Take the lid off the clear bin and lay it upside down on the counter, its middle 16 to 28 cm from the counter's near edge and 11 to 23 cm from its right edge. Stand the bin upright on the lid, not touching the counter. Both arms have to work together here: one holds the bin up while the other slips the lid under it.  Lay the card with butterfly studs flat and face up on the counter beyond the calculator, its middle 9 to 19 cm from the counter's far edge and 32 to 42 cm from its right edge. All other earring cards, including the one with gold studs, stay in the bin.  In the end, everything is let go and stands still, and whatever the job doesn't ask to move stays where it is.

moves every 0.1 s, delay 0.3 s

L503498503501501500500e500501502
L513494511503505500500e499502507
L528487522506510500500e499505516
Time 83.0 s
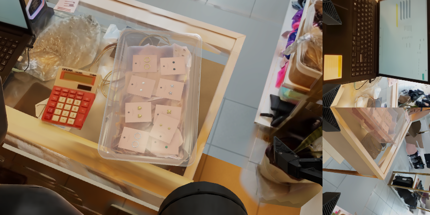C564 R566651311472560575594501535103e529629202 L373651343523560577595502470103e382641224

L542478532510514500500e498506525
L556469539513518500500e497507532
L569461541515523501500e496507540
L581454539518527502500e496505546
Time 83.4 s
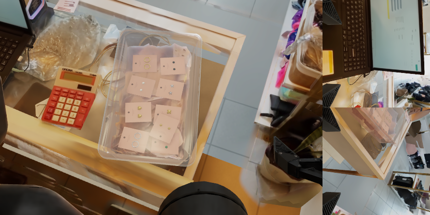C564 R566651311472560575594501535103e529629202 L380648349530555578592504462103e381642228

L589448533520529504500e496502550
L598446522521531506500e496499554
L602445510523533508500e496495557
L603450497524534510500e495490559
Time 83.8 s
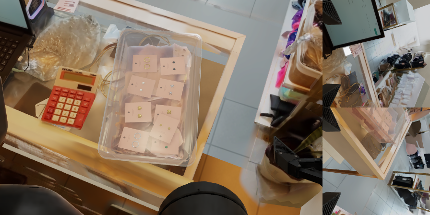C564 R566651311472560575594501535103e529629202 L409632365555539574574518435103e380644244

L599459484525535513500e494484559
L592471471525535515500e494479559
L582485464524534518500e494474557
L568501459523533520500e493470554
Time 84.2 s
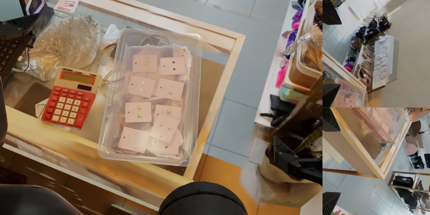C564 R566651311472560575594501535103e529629202 L450612367581527551534550420103e378641265

L552514460523532521500e493466550
L535527463521530522500e492464545
L519536470519527523500e492462541
L503542478518524523500e491461535
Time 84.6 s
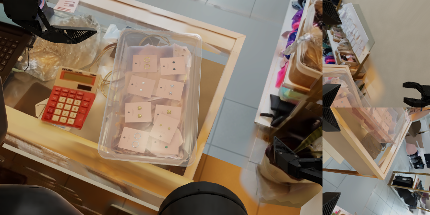C564 R566651311472560575594501535103e529629202 L483609351591538518481576438103e375632286

L490545486516521523500e491462530
L478544494514518522500e491463525
L471539501513516521500e492466520
L467534507511513519500e493469516
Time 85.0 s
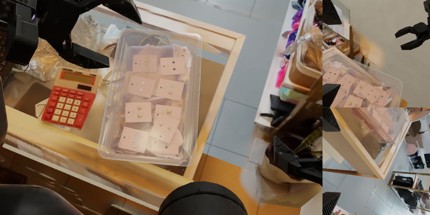C564 R566651311472560575594501535103e529629202 L489625338577563498438574474103e372618301

L468527509508510516500e493473512
L471521510506507513500e494478509
L477514508505505509500e495484506
L485508506503503505500e497490503
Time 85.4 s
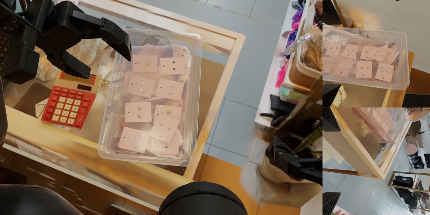C564 R566651311472560575594501535103e529629202 L478641337556583494417556501103e369605309

L493503504e499495502
L498500502
hold
hold
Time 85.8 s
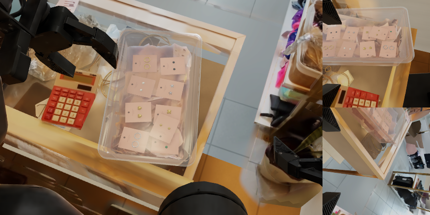C564 R566651311472560575594501535103e529629202 L471646339546589495412546510103e367600311

hold
R495501498501502504460
R489502495501504507460
R487501494502505508460e486495489
R489500495502504507460e491492486
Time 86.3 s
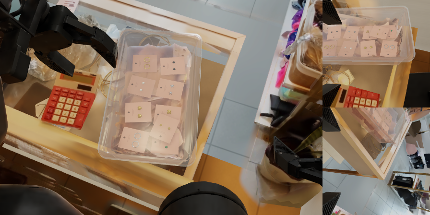C564 R566651311471559575594502534101e528629201 L471646339546589495412546510103e367599311

R490504492500504507470
R488503493501504508480
R487502494502504508491e488490486
R490502494501504507500e496484480
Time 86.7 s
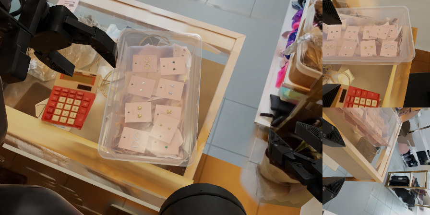C564 R561651309470554578595511529051e524628198 L470646339546589495412546510103e367599311

R489505491500504507500
R487504492501504507500
R486505491501504508500e499473475
R488506491500503507500
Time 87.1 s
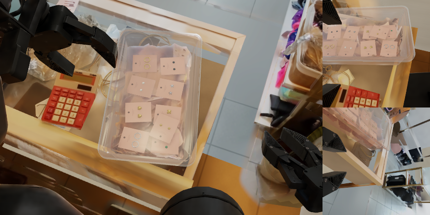C564 R557652307469548582595522523037e520624193 L470646339546589495412546510103e367599311

R489507491499503507500
R488504493501504508500e501475482
R487505491500505509500e501472481
R488507490499504507500
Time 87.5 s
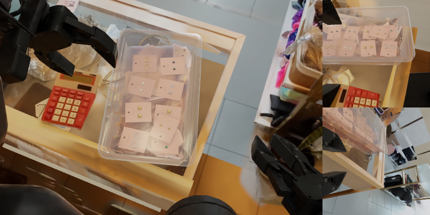C564 R552652305468543584593531519037e519616185 L470646339546589495412546510103e367599311

R488505492500503507500
R487504493501504509500e500479489
R487505492501505509500e502477488
R487507491500503507500
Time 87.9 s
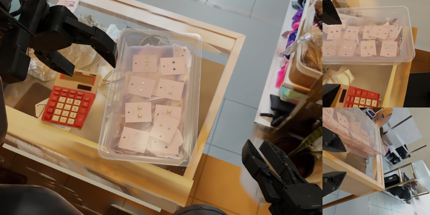C564 R547653303469538587590541514037e518608180 L470646339546589495412546510103e367599311

R487506492500503507500
R488503493501504509500e500483493
R487505492501505509500e502481493
R488506492500504507500
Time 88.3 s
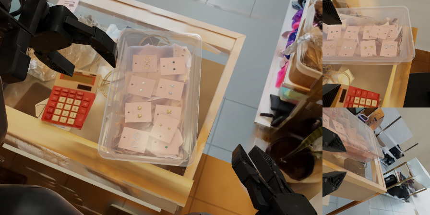C564 R542654300470533590586550510037e517601176 L470646339546589495412546510103e367599311

R487505493500503508500
R488503494501504509500e499488496
R486504493502505509500e501486495
R487506492500504507500
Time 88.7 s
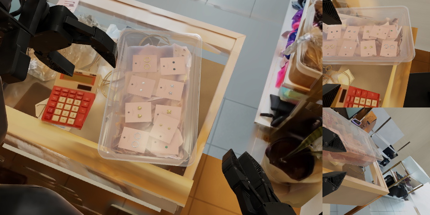C564 R537655298472528592580560506037e516595174 L470646339546589495412546510103e367599311

R487505492500504508500
R488503493501504508500e502490497
R486504493501504509500e505489497
R487505493500503508500
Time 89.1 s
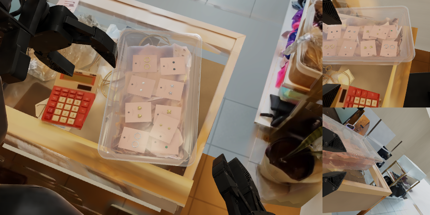C564 R533655296475523594573568503037e516592172 L470646339546589495412546510103e367599311

R488504494501504508500
R488503494502505509500e503494499
R486504494502505510500e508493499
R487505494500503507500
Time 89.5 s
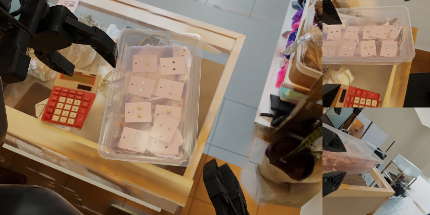C564 R528656294478519596565576501037e516589172 L470646339546589495412546510103e367599311

R488504496501504508500
R487502497502505510500e506499500
R485503497502506511500e510499500
R487504497500502507500
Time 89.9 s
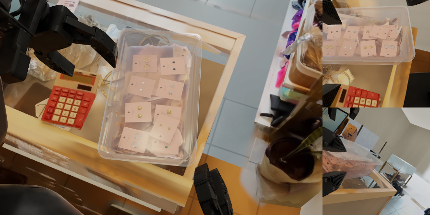C564 R523657292482514597556583499037e516587171 L470646339546589495412546510103e367599311

R489504498500503507500
R489503499502505509500
R486503500502506511500e508506502
R487503501502506511500e515506503
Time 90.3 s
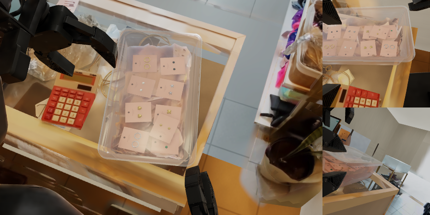C564 R519657291487510599545589497037e517588171 L470646339546589495412546510103e367599311

R484503501502504510500
R487502502502504509500
R491501502502504508500e508508503
R491502501501503507500e515508504
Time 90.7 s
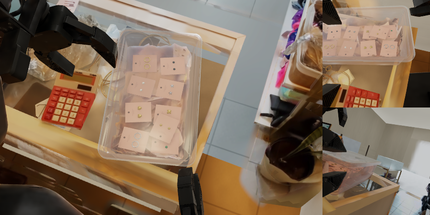C564 R514658291494506600532595496037e518590172 L470646339546589495412546510103e367599311

R488502502501502507500
R491501502501502506500
R494501501501503505500e510508504
R494501501501503505500e515509505
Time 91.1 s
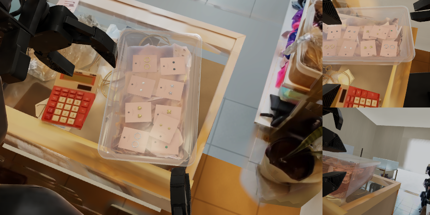C564 R511659291499503600521598497037e520592173 L470646339546589495412546510103e367599311

R491501501501501505500
R494501501501501504500
R496501501501501503500e511508505
R496501501501502503500e514509506
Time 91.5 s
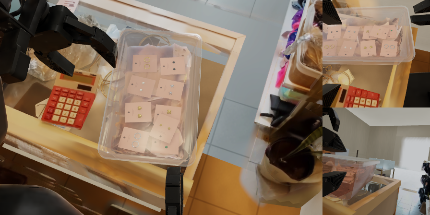C564 R508659292503502600514599497037e523595174 L470646339546589495412546510103e367599311

R493500501501501503500
R493500501501501504500
R496501501501501503500
R496501501501502503500e507508505
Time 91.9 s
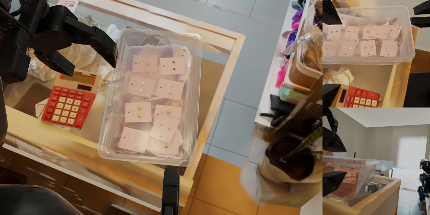C564 R507660292505502600510600498037e525598176 L470646339546589495412546510103e367599311

R496501501501502504500e509509506
R493500502501500504500
R494500501501501503500
R495500500501502503500
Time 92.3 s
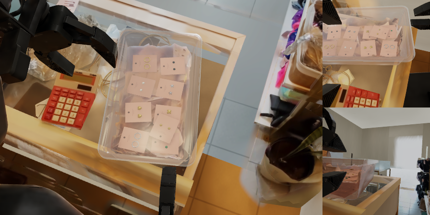C564 R506660292508501600505600499037e526600177 L470646339546589495412546510103e367599311

R497501500500501503500e506507505
Re509506505
R498499502
R499499501
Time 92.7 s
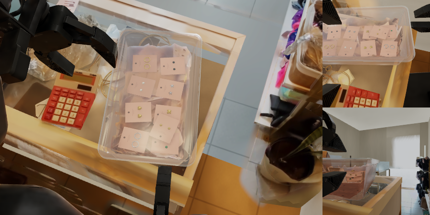C564 R504660292510501600500600499037e526601177 L470646339546589495412546510103e367599311

hold
hold
hold
R500499502501500500487
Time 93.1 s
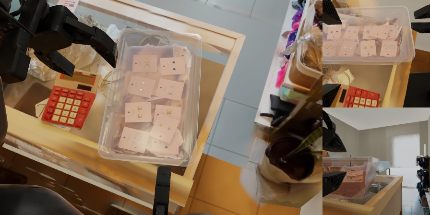C564 R504660292509501600499600499037e528602178 L470646339546589495412546510103e367599311

R500498503501500500487
R500499504500500500491
R500499504
R501498504e508505505
R501499504e510505505
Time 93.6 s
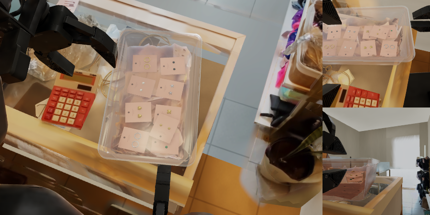C564 R504660293509500600499600500027e528603179 L470646339546589495412546510103e367599311

R499499504
hold
hold
hold
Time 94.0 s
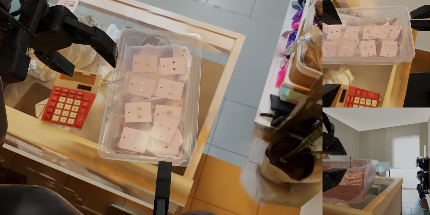C564 R504659295509500600500600500025e530604180 L470646339546589495412546510103e367599311

hold
R500501500500500500475
R500501500500500500475
R500501500500500500484
R499500500500500500489
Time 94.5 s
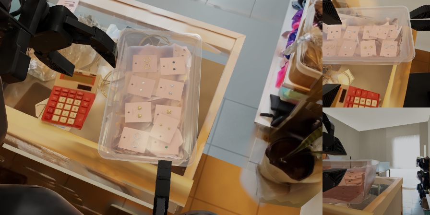C564 R504659295509500600499600500021e530604180 L470646339546589495412546510103e367599311

R500500500500500500489
R500500500500500500489
R500500500
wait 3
R500497500
R500494500
R500489500
R500486500
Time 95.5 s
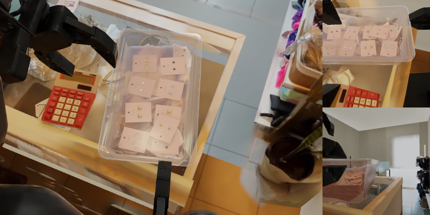C564 R504659295509500600500600500012e530604180 L470646339546589495412546510103e367599311

R500477500
R500472500
R500479500
R500490500
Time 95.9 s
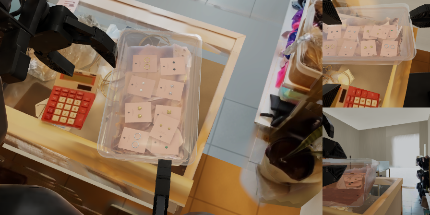C564 R504656295509501600499600499012e531602179 L470646339546589495412546510103e367599311

R500495501
R500495502
R500495501
R500496501
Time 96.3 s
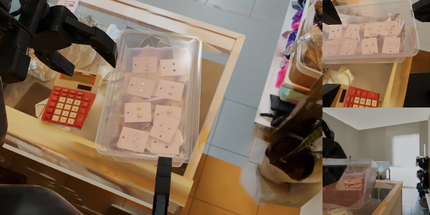C564 R504651294509502600499600498012e532599178 L470646339546589495412546510103e367599311

R500497501
R500498501
hold
hold
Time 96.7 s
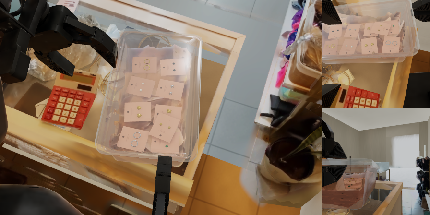C564 R504650295509501600499600499012e532599178 L470646339546589495412546510103e367599311

hold
R500502500
R500505500
R500508500
R500509500
R501509500
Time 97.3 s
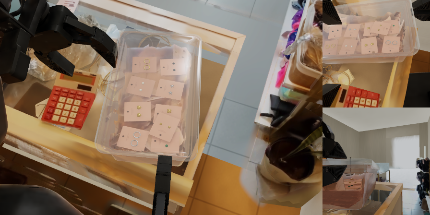C564 R504650295509500600499600500012e532599178 L470646339546589495412546510103e367599311

R501508499
R501508499
R500509499
R501509499
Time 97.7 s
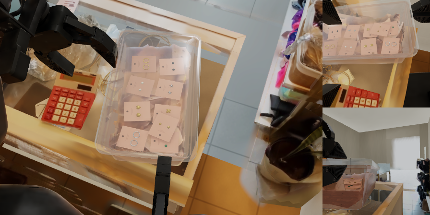C564 R504652295509499600500600501012e532600179 L470646339546589495412546510103e367599311

R501510499
R501511499
R501511499
R501512498e503505504
